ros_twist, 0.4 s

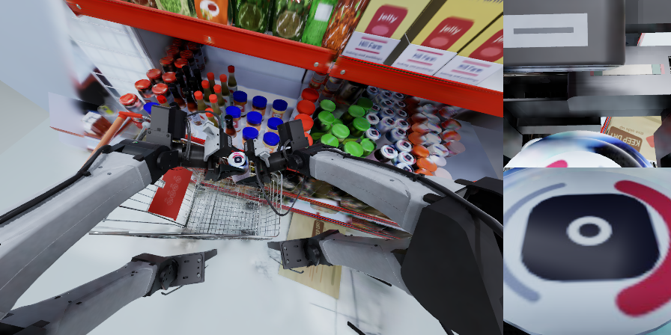R 253 -8 146, 0 94 -35, 100 -1 -2, 79. L 256 -6 198, 0 -94 -35, -100 0 0, 56. Camera 57 1 555, 44 -10 -89, -12 -99 6

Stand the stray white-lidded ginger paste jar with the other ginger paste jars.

right_twist: {linear: {x: 0.001, y: 0.002, z: 0.001}, angular: {x: 0.00, y: -0.01, z: 0.00}}
right_gripper: {position: 0.079}
left_twist: {linear: {x: 0.000, y: 0.000, z: 0.000}, angular: {x: 0.00, y: 0.00, z: 0.00}}
left_gripper: {position: 0.016}
